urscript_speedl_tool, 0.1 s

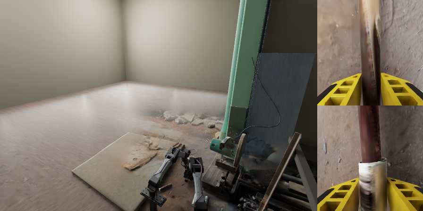R 290 1222 1364, -9 90 44, 89 27 -38, 35. L 344 1220 1513, 46 87 20, 86 -38 -33, 25. Camera 1262, 0 31 95, 100 0 0

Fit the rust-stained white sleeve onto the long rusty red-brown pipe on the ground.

speedl(in_tool([-0.001, 0.004, -0.004, 0.00, 0.00, 0.00]), a=5) # right
rq_move(199) # right
speedl(in_tool([0.000, 0.000, 0.000, -0.01, -0.03, 0.06]), a=5) # left
rq_move(225) # left
